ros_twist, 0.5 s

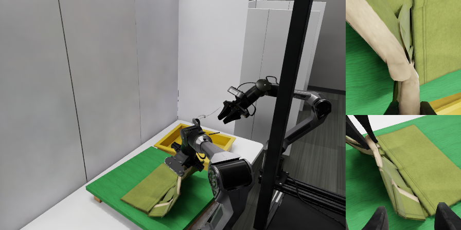R 180 -110 347, 40 78 -48, 88 -47 -2, 30. L 222 120 229, 32 -35 -88, 93 -8 37, 11. Camera -238 874 866, 51 -74 -43, -82 -57 0

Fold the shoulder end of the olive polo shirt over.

right_twist: {linear: {x: 0.000, y: 0.000, z: 0.000}, angular: {x: 0.00, y: 0.00, z: 0.00}}
right_gripper: {position: 0.030}
left_twist: {linear: {x: 0.138, y: -0.001, z: 0.009}, angular: {x: 0.02, y: -0.05, z: 0.10}}
left_gripper: {position: 0.000}
